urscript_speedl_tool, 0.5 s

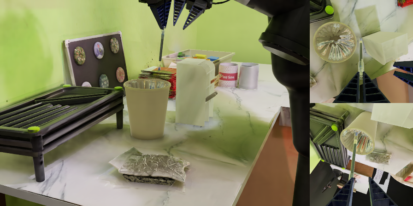R 70 81 1070, -40 82 -40, 91 32 -26, 27. L 20 79 1012, 6 94 34, 59 -31 75, 8. Camera 383, 0 28 96, 100 -1 0

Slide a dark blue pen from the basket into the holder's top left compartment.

speedl(in_tool([-0.023, -0.025, 0.005, -0.05, 0.05, 0.05]), a=5) # right
rq_move(186) # right
speedl(in_tool([0.001, 0.028, 0.013, -0.10, 0.07, -0.01]), a=5) # left
rq_move(255) # left
